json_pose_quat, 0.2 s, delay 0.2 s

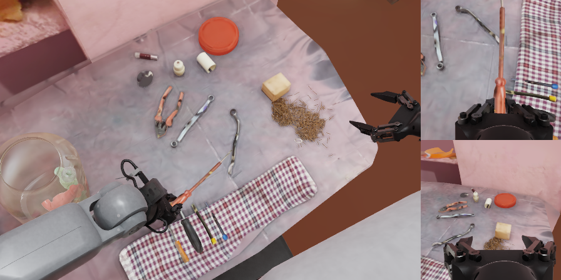R 301 -448 257, 75 33 -56, 40 -92 -1, 89. L 327 19 93, 8 -39 -92, -98 -21 0, 21. Camera 124 30 1110, 29 -15 -95, -45 -89 0
{"right": {"position": [0.301, -0.448, 0.257], "rotation": [0.098, -0.866, -0.179, -0.456], "gripper": 0.089}, "left": {"position": [0.327, 0.019, 0.093], "rotation": [0.129, 0.762, -0.614, 0.159], "gripper": 0.021}}

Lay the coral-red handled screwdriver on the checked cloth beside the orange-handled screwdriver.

{"left": {"position": [0.268, 0.075, 0.079], "rotation": [0.023, 0.961, -0.265, 0.075], "gripper": 0.000}}
